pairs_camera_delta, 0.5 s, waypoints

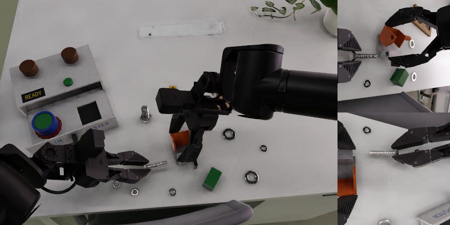R 23 92 780, -34 63 70, -23 -78 58, 84. L -66 141 743, 74 14 65, 24 86 -46, 18. Camera 767, 0 -47 -88

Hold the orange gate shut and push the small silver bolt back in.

R: position x=+6 y=+5 z=-10 rotation rx=+7.2 ry=-1.7 rz=+0.6 grip=-26 | L: position x=+1 y=+0 z=+0 rotation rx=+0.0 ry=-0.1 rz=-0.4 grip=-18
